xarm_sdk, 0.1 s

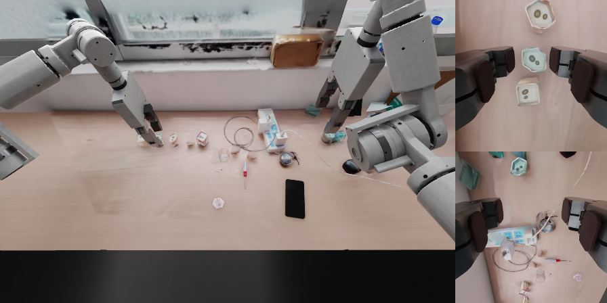R 578 -352 201, 0 -2 -100, -100 0 0, 101. L 600 291 55, 3 -14 -99, -99 -11 -1, 67. Base. Head 0 58. Camera 65 -1 794, 53 0 -85, 0 -100 0
right.set_servo_cartesian([577.9, -351.7, 201.5, -179.9, -1.4, -89.9])
right.set_gripper_position(850)
left.set_servo_cartesian([599.5, 291.2, 55.2, -179.2, -8.2, -83.7])
left.set_gripper_position(555)
base.move(0.0, 0.0, 0.0)
head.move(0.0, 57.9)

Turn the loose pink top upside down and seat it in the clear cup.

right.set_servo_cartesian([577.9, -351.6, 201.2, -179.9, -1.3, -89.8])
left.set_servo_cartesian([602.7, 291.4, 71.4, -178.9, -8.1, -83.6])
left.set_gripper_position(602)
